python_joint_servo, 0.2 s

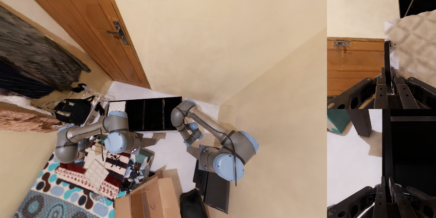R joints -40 -204 -105 58 113 -49, 229 -75 342, -10 49 -87, 98 20 0, 11. L joints 23 -188 -48 -118 42 262, 118 872 515, 95 -31 -7, -8 -2 -100, 13. Camera 71 -20 1598, 31 15 -94, 18 -98 -10
right.servo_j([-0.702, -3.557, -1.831, 1.013, 1.977, -0.850])
right.gripper.move(0.011)
left.servo_j([0.406, -3.282, -0.831, -2.068, 0.730, 4.572])
left.gripper.move(0.013)

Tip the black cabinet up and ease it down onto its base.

right.gripper.move(0.010)
left.servo_j([0.416, -3.311, -0.776, -2.146, 0.740, 4.632])
left.gripper.move(0.000)
